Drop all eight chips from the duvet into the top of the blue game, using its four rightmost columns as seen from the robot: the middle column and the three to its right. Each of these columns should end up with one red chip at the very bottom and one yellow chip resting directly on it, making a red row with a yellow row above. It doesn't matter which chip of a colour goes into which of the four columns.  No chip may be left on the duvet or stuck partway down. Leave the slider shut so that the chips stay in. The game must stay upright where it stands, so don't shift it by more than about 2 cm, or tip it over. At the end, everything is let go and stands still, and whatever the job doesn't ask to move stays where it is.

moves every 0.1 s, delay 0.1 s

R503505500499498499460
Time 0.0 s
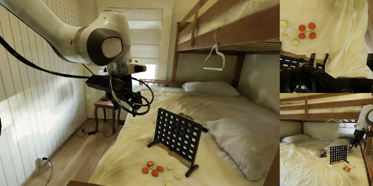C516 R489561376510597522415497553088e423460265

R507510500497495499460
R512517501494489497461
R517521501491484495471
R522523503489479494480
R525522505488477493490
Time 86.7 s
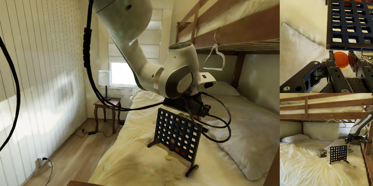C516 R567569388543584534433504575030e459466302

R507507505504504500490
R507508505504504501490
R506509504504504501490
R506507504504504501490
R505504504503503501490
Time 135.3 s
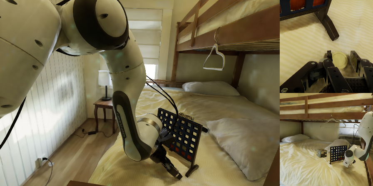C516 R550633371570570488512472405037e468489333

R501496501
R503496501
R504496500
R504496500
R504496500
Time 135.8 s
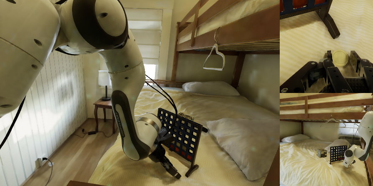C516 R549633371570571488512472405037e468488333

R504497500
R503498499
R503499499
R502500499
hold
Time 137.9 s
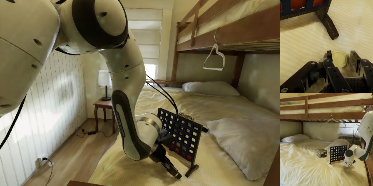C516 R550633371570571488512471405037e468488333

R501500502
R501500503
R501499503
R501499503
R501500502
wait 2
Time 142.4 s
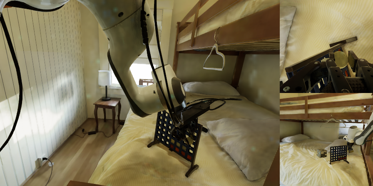C516 R560591377545589503415544473029e462470309

R489474496517521507490
R489475496518521506490
R489475496518521506490
R490476496518521507490
R490476496517521507490
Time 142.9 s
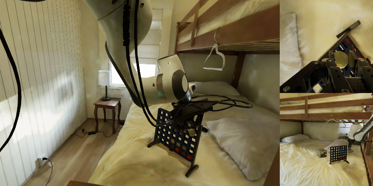C516 R561583379543589511410543503029e460467305

R491476498517521507490
R491476499517521506490
R492477500517521506490
R493478501517521506490
R495480502518521507490
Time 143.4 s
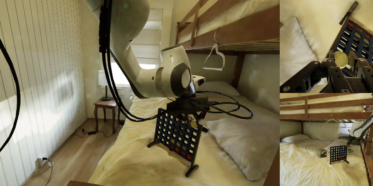C516 R563574382544588520414534539029e457465302

R497482504518521507490
R500486506517521507490
R503489508517521506490
R506495510516519506490
R507500511514517506490
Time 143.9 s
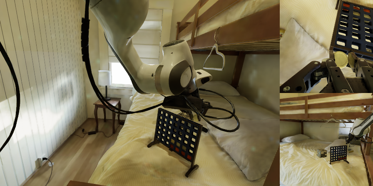C516 R566567385546584528428517567029e457465301

R506505509511513505490
R505509508508510504490
R504511507506508504490
R503512506505507504490
R502510505504506503490
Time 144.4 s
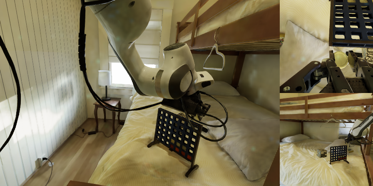C516 R569568388548582532438506579029e459466303

R502511504503504503490
R501511503503503503490
R501510503502503502490
R500507502
R499505501
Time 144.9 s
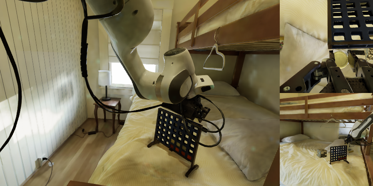C516 R570571389549581533442502582029e460467305

R499503501
R498503500
R498503500
R498503500
R499503499
R499502499
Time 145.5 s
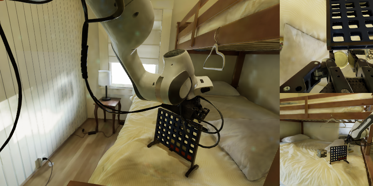C516 R570572390549581533443501582029e461468306

hold
hold
hold
R499502499
R499503499
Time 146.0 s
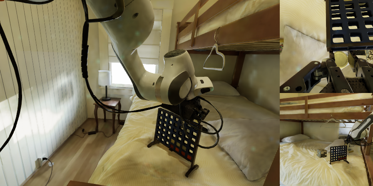C516 R570572389548581533444500583029e461468306

R499505499499499501490
R499507499
R499507499
R499507499498498501490
R499505499
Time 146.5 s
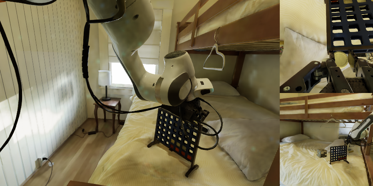C516 R569574389547582532444500583029e461468306

R499503500
hold
hold
hold
R499500501500499499540
R500500501500499500540
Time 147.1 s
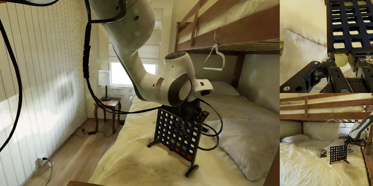C516 R569575389547583531443501582029e461468307

R500500500500499500540
R500500500500499500540
R498493496500500500540
R495486492500500500532
R487476487500500500523
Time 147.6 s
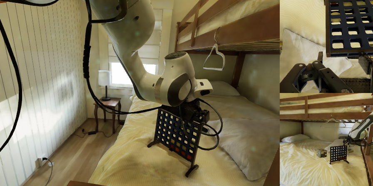C516 R569575389547583532443501582069e461468306

R479467481500500500514
R476466479500500500505
R473469477
R476480480
R481489484
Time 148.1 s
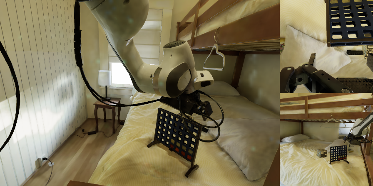C516 R567566387547582532443500582088e457465302

R485496487
R488499490
R490500491
R491498492
R492497493
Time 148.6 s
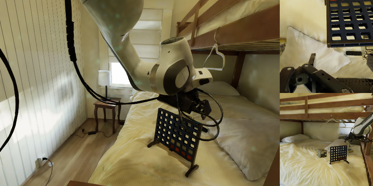C516 R564564385546583532442501581088e454463299

R494496495
R495497497
R498499499
hold
R501501501
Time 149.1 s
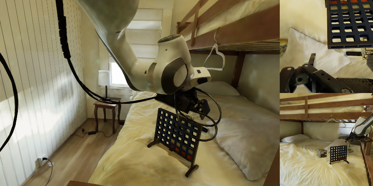C516 R561563383547582532443501582088e452462297

R502501501
R502501502
R502501502
R502501502
R502501501
R502501501
R502501501
R502501501
R502501502
R502501501
R502501502
R502501502
R502500502
R502500501
R502499501
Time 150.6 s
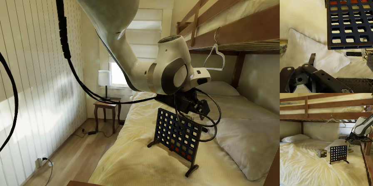C516 R562564383547583532443501582088e452462297

hold
hold
hold
hold
hold
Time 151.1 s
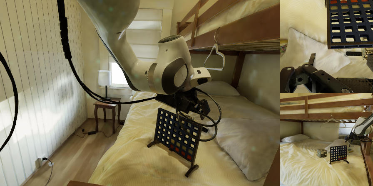C516 R562564383547583532443501582088e452463297

done
